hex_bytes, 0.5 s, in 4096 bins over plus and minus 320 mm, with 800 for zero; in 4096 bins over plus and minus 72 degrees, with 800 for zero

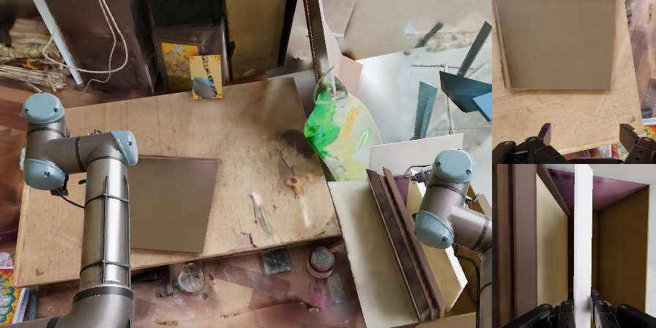R 495 1024 454, 26 96 0, 95 -26 17, 21. L -472 991 574, -17 98 2, -8 0 -100, 87. Camera 1231, 0 85 53, 100 0 0

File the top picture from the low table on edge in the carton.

7FF8007FE800800800FFF800800800800800800007
